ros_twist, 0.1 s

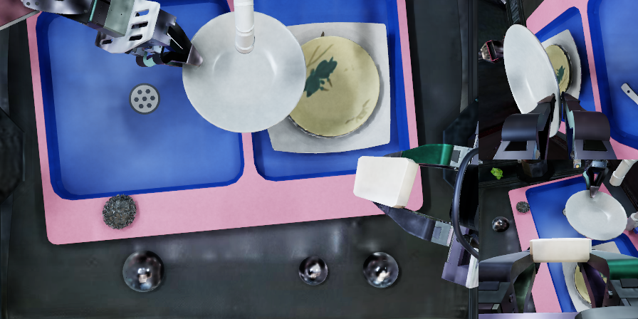R -28 -156 361, 19 74 -64, 97 -24 1, 35. L 129 57 205, -20 -76 -62, 12 61 -78, 4. Camera -2 0 859, -1 -1 -100, 0 -100 1

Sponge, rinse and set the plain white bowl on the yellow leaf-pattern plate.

right_twist: {linear: {x: 0.000, y: 0.000, z: 0.000}, angular: {x: 0.00, y: 0.00, z: 0.00}}
right_gripper: {position: 0.000}
left_twist: {linear: {x: 0.032, y: -0.001, z: -0.002}, angular: {x: 0.14, y: -0.06, z: -0.02}}
left_gripper: {position: 0.000}
